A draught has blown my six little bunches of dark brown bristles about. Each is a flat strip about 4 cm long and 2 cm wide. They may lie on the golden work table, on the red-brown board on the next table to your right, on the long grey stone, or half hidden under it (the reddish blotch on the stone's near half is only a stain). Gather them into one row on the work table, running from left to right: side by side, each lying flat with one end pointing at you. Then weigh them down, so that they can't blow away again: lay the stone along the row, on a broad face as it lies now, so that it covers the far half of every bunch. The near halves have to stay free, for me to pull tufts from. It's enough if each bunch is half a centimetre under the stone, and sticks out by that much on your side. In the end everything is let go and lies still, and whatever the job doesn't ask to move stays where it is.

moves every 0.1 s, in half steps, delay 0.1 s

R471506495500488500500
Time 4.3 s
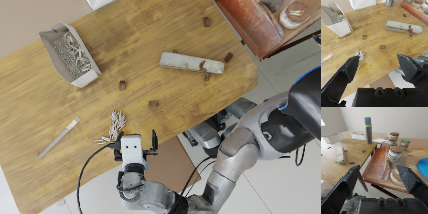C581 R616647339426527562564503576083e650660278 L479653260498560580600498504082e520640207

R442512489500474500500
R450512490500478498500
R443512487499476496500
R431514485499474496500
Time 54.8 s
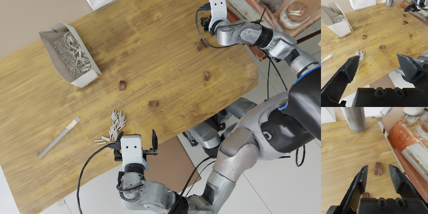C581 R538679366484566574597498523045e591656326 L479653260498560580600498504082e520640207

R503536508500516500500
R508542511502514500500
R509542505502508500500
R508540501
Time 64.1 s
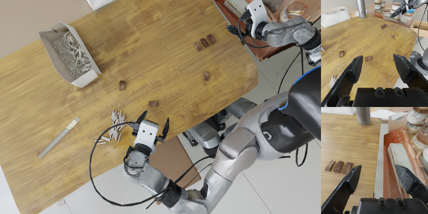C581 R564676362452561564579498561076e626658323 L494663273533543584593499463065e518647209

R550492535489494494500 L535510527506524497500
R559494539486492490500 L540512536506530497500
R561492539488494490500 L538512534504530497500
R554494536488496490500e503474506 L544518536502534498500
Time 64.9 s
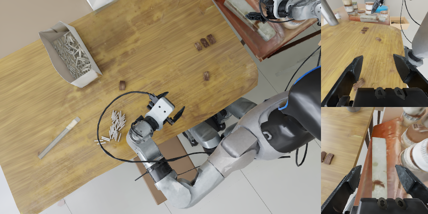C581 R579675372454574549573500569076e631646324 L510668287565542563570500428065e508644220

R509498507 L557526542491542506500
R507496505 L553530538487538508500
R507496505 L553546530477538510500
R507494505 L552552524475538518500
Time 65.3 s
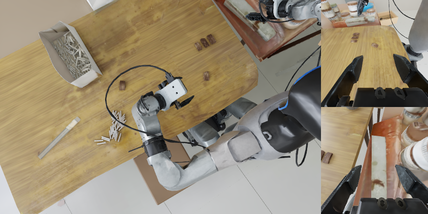C581 R580676372455575549573500568076e631646324 L520669297576547545549505413065e501643232

R507494505 L547542527477536524500
R507496505 L545534529482536527500
R507494505 L541528530486534529500
R507496505 L525520518491522522500
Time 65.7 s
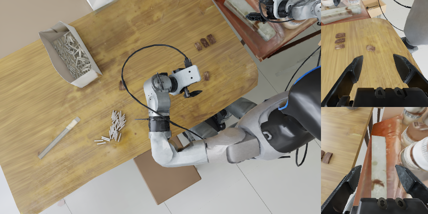C581 R580676372455575549573500568076e631646324 L529675303577560521526501404065e499650246

R507494505 L519516515493520519500e497482543
R507494505e506488497 L519510517497520519500e499478543
R507494505 L524510521497520519500
R505494505 L514510512498512512500
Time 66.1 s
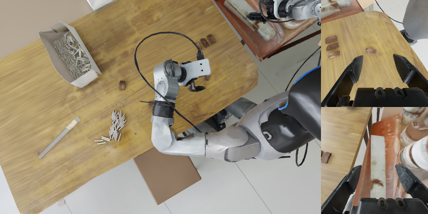C581 R581676372456575549573499568076e632646324 L533677306572569508512499401065e498649255

R501492504 L508504511500510512500
R503492506 L508500513502510512500
R503492506 L510498515502510512500e502474526
R503492506 L508498513502508512500e501470522
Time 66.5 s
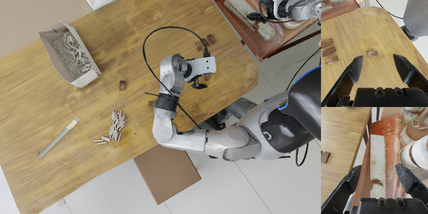C581 R580676372456575549573499568076e632645324 L536679308568574503506499400065e499649260

R503492506 L506498509501506506500
R503490506 L509500507501508504500
R503490506 L510496511503508506500
R503492506 L510494513504510510500e503476522
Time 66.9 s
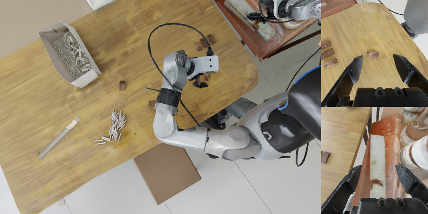C581 R580676372456575549573499568076e632645324 L537680309565576500502498400065e499646263

R505492505 L504494512503506508500e502476514
R505492505 L501496506
R505492505 L501496504
R505492505 L501492506
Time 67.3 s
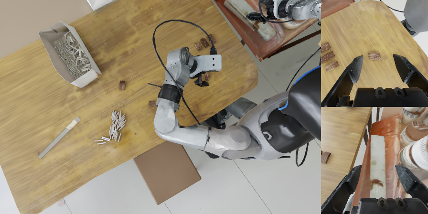C581 R580676372456575549573499568076e632645324 L538681310562578497499498400065e499644265

R505492505 L501490506
R505492505 L501490506
R505492505 L501490506
R503494506 L501490506
R503494506 L501490506
R503494506 L503490506
R503494506 L503492504
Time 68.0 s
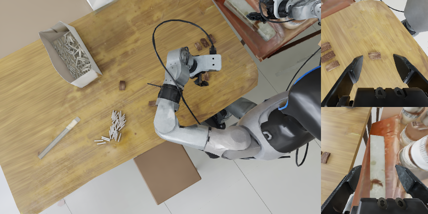C581 R581676372456575549574499568076e632645324 L537681310562578498499498400065e499644265

R503494506 L503492504
R503494506 L501492504
R503494504 L501492504
R503494504 L501492504
R503494504 L501492504
R503494504 L501492504
R503494504 L503492504
R503494504 L503492504
R503494504 L501492504
R503494504 L501492504
R503494504 L501494504
R503494504 L501492504
R503494504 L501492504
R503494504 L501494504
R503494504 L503496506502500502494
R503494504 L503502508502498502494
R503494504 L504504510
R503494504 L504506510504498501500
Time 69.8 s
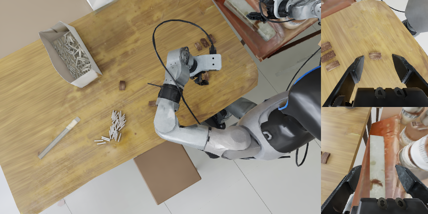C581 R581676372456575550574499568076e632645324 L538681310562578498500498400059e500644265

R503494504 L504508510
R500496502 L501510508502496502500e500488502
L501510506e500486502
L500510502
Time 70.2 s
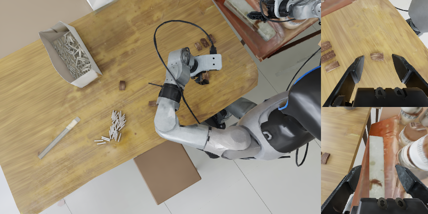C581 R581675373456575550574499567076e632645324 L538683311562579500502499400059e500644265

L500508502
L501508504502498502500
L501506504
L501508504
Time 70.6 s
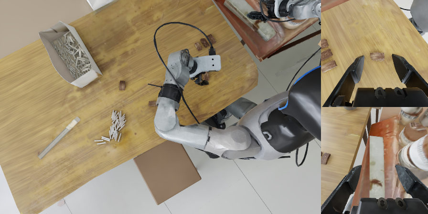C581 R581675372456574550574499567076e632645324 L538685311562578501503499400059e500644265

L500508502
L500506502
L501506504
L501508504
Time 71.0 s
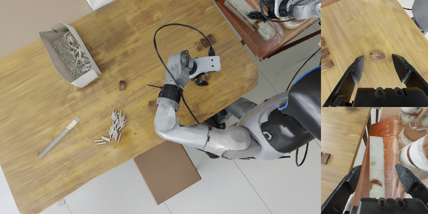C581 R581675373456574550574499567076e632645324 L538687311562578501504498400059e500644265

L501506504
L500500500500500500500
hold
hold
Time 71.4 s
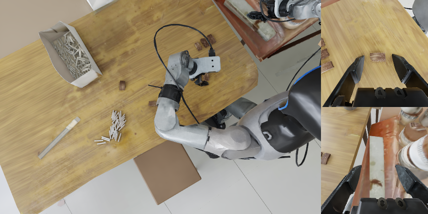C581 R581675373456574550574499567076e632645324 L539687311563578501503499400059e500645265

hold
L496506499
L491512497500500502500
L493510497501500504495
L496508499498498502495
L495508497497498505490
L495508497498498502490
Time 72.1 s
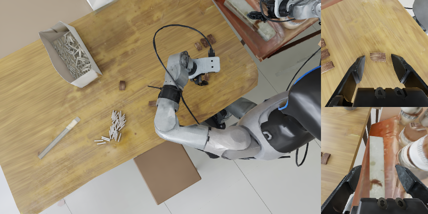C581 R581675373456574550574499567076e632645324 L539687311563578502503500400054e500645265

L495508497498500502490
L495508497498500502490
L496508499496498503490
L496508499496498503490
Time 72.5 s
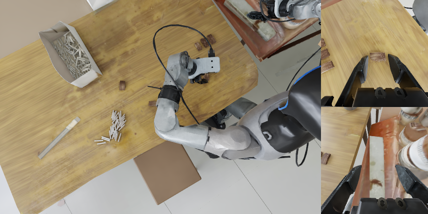C581 R581675372456574550574499567076e632645324 L538687311563578502502501400039e500645265

L496508499496498503490
L498508498498500502490
L498508498498500502495
L497508496498500502495
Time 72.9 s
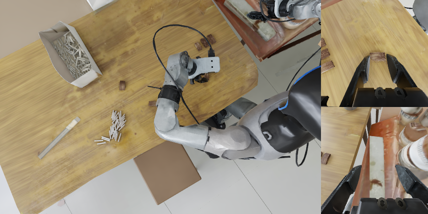C581 R581675372456574550574499567076e632645324 L538687311563578502503501400034e500645265

L498494498496498503495
L500480502496498503505
L500466502
L504456501
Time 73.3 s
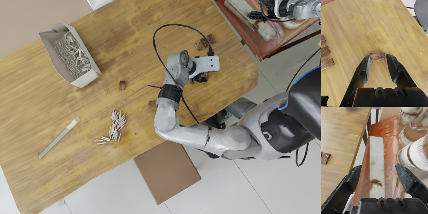C581 R581675372456574550574499567076e632645324 L537686312561579502505498400034e500644265

L504466501
L505480503
L505488503
L503488504
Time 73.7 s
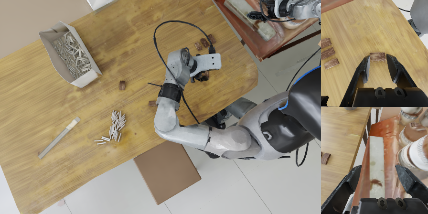C581 R581675372456574550574499567076e632645324 L538683311561579501505498400034e499642265

L503488504
L503488504
L503490504
L503490506
L503492504
L503492504
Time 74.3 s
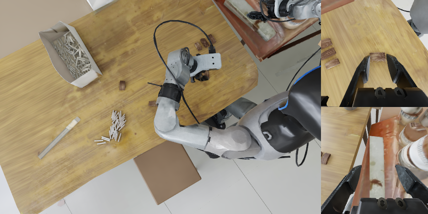C581 R581675372456574550574499567076e632645324 L538682312561579501505498400034e499642265

L503492504
L503492504
L502494502
L503494504
L502496502
L502496502
L502496502
L502496502
L502496502
L502496502
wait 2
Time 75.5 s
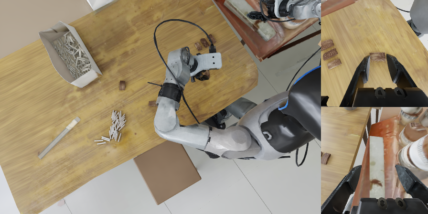C581 R581675372456574550574499567076e632645324 L538682312562579502505499400034e500642266

hold
L489498520500490500507
L478496540500478500500
L461498561500464500500
L454502570500458500500
L465504550500470500500
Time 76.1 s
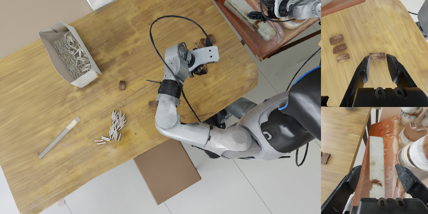C581 R581675372456574550574499567076e632645324 L535681319561579509516499401034e500642268

L463506550500470502500
L460506555500466502500
L467504546500472502500
L466506540498474502500
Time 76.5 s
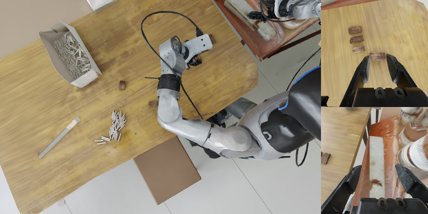C581 R581675372456574550574499567076e632645324 L530682328559578520533499406034e502642272

L468508540498476502500
L473508533500480502500
L472510527501482504500
L477510522501484504500
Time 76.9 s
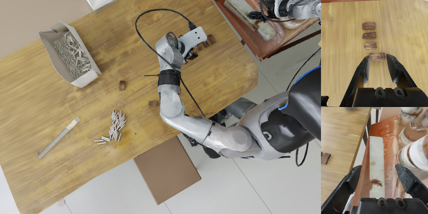C581 R581675372456574550574499567076e632645324 L526683334556578527544498410034e504643275

L481512519499488504500
L485514510499492504500
L488516504
L490518502
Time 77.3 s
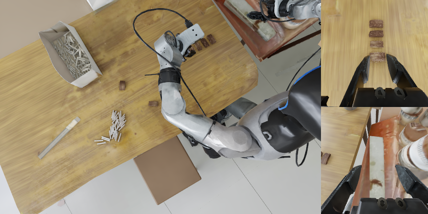C581 R581675372456574550574499567076e632645324 L524684337554578530549499413034e505644277

L492520499
L492520499
L493520497
L493522497
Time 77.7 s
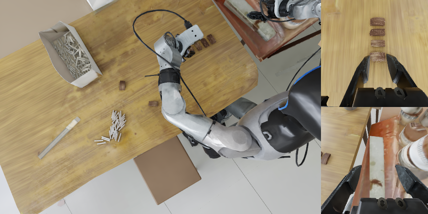C581 R581675372456574550574499567076e632645324 L524686337554578530550499413034e505645277

L493516497
L493512497
L493510497498500502514
L493510497498500502514
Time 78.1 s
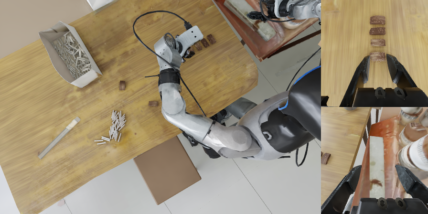C581 R581675372456574550574499567076e632645324 L524687337554578531550500413036e505645277

L493510497496498503508
L493510497
L493510497
L493510497
L493510497
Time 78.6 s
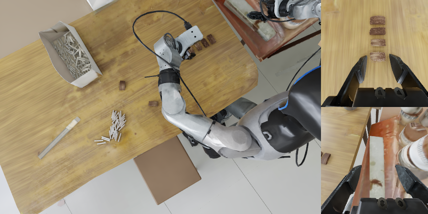C581 R581675372456574550574499567076e632645324 L524687337555578531549500413047e505645277

L493510497
L493510497
L493510497
L495510497
L495510497
L495510497
L495508497
L495492497
L495478497
L481472473496486503500
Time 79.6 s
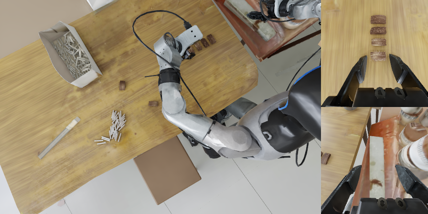C581 R581675372456574550574499567076e632645324 L523687337553579530551499414047e505645276

L470468452499476504500
L466474439499468504517
L476482435496470503517
L489488453498480500509
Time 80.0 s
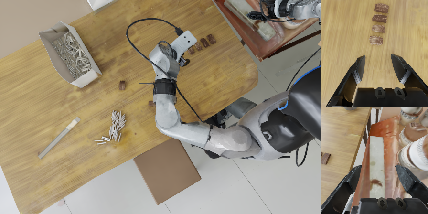C581 R581675372456574550574499567076e632645324 L515684328543583536565500424058e500641267

L485490454498478500500
L475490447498472502500
L477490455498476502500
L483490456498478500500
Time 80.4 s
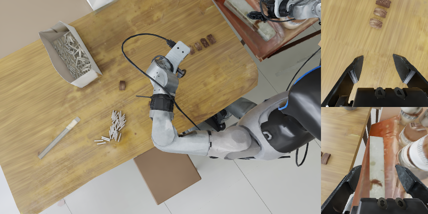C581 R581675372456574550574499567076e632645324 L510683319534585541577500436063e498638256

L473492448496472503500
L475494455498476502500
L479494455498478500500e505496455
L471494448496472501500e508492450
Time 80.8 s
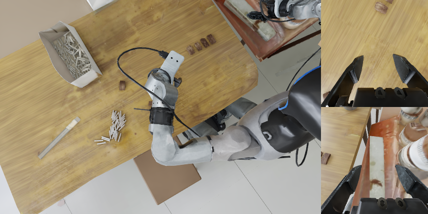C581 R581675372456574550574499567076e632645324 L505682310526587543586500449063e498636247

L473490458498476502500
L475486459498476502500
L469492448496472501500
L472496454496476501500
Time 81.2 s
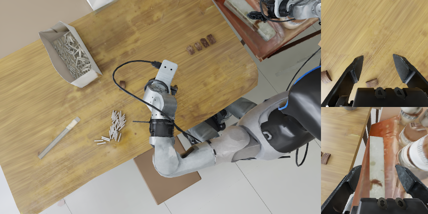C581 R581675372456574550574499567076e632645324 L499681301517588544593500464063e499634240

L480496461498478498500
L478496463498480500500
L476496461498478500500
L481498469498484500500
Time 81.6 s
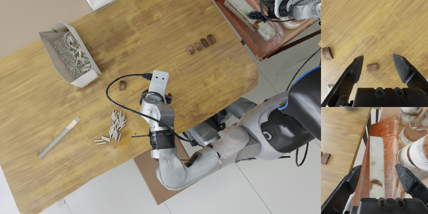C581 R581675372456574550574499567076e632645324 L494681293509590543598501479063e502630233

L485502472498486498500
L488502476498488498500
L489502480498488498500
L492502485498492498500
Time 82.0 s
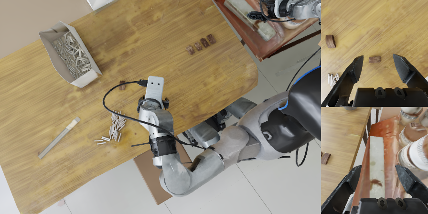C581 R581675372456574550574499567076e632645324 L491680288505590543599501487063e505627230

L492502485498492498500
L490502485498492498500
L489500483498492498500
L490500485498492500500
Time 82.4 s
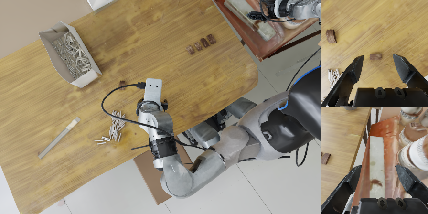C581 R581675372456574550574499567076e632645324 L490680287504591542600500490063e505626229

L492500485500492500500
L494502491
L497502494
L499502496
